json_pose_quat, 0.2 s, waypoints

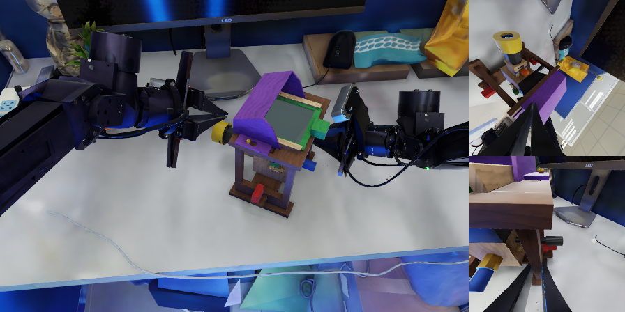R 472 -274 70, 59 72 -36, 78 -63 0, 12. L 468 -90 184, 19 -84 -51, 57 -33 75, 3. Camera 71 -12 607, 59 -15 -80, -25 -97 0
{"right": {"position": [0.472, -0.274, 0.070], "rotation": [0.244, -0.744, -0.353, -0.512], "gripper": 0.012}, "left": {"position": [0.468, -0.090, 0.184], "rotation": [0.490, 0.813, 0.307, -0.071], "gripper": 0.003}}

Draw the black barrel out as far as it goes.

{"right": {"gripper": 0.000}, "left": {"position": [0.468, -0.098, 0.186], "rotation": [0.493, 0.812, 0.300, -0.086], "gripper": 0.002}}
